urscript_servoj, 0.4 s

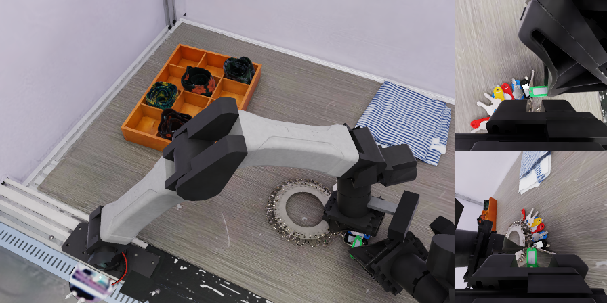R joints 22 43 12 -7 -14 49, 185 -153 43, 61 50 -62, -9 -73 -68, 18. L joints -58 132 112 -58 16 41, 232 -98 30, -13 -32 -94, -98 19 7, 2. Camera -126 -3 719, 53 22 -82, 40 -92 1
servoj([0.3852, 0.7580, 0.2019, -0.1298, -0.2358, 0.8525]) # right
rq_move(193) # right
servoj([-1.0064, 2.3007, 1.9465, -1.0065, 0.2800, 0.7175]) # left
rq_move(250) # left

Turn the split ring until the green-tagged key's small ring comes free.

servoj([0.3867, 0.7603, 0.2010, -0.1342, -0.2566, 0.8397]) # right
rq_move(255) # right
servoj([-1.0087, 2.2985, 1.9510, -0.9676, 0.2902, 0.7124]) # left
rq_move(206) # left
